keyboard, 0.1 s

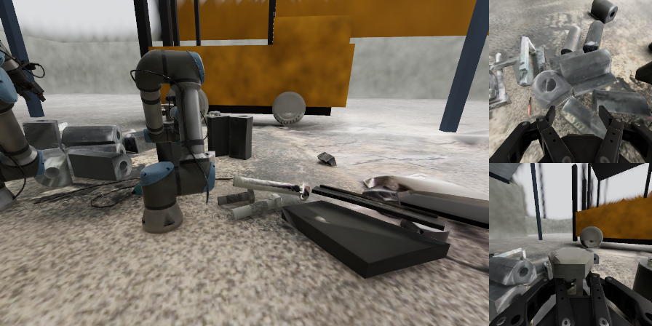R -450 166 1410, -46 4 89, 89 0 46, 40. L -1090 93 1233, 5 87 48, 99 1 -13, 88. Camera 509, 0 33 94, 100 -1 0

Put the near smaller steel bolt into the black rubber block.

R> f2 w1 x39
